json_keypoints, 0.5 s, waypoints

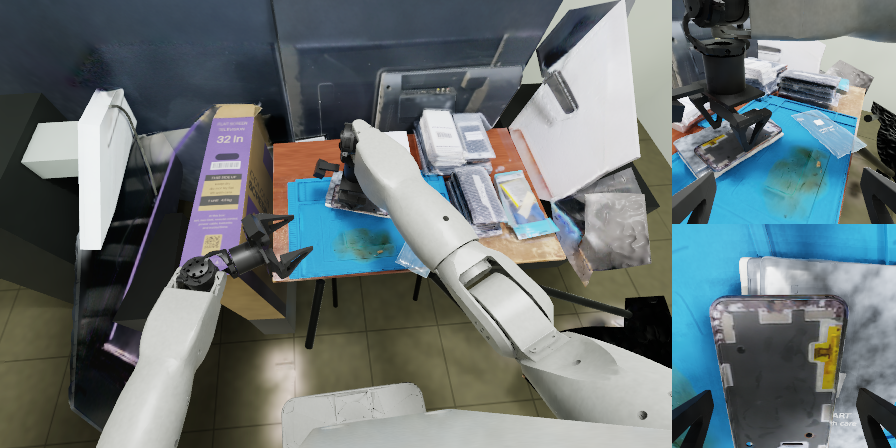R 648 -53 52, 1 0 -100, 95 -30 1, 89. L 486 98 168, 38 -92 -9, -92 -38 7, 89. Base. Head -7 62. Camera 167 54 808, 46 -5 -89, -12 -99 0
{"right": {"points": [646.9, -52.3, 172.3, 595.7, -36.4, 51.9, 699.5, -69.3, 52.7]}, "left": {"points": [441.0, 208.7, 178.4, 435.8, 77.1, 171.4, 536.5, 119.0, 163.7]}, "base": [0.0, 0.0, 0.000], "head": [-0.122, 1.088]}

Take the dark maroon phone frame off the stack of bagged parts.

{"right": {"points": [643.6, -49.5, 164.0, 591.6, -33.8, 43.7, 696.6, -66.5, 44.3]}, "left": {"points": [441.0, 208.7, 178.3, 435.8, 77.1, 171.5, 536.5, 119.0, 163.6]}}
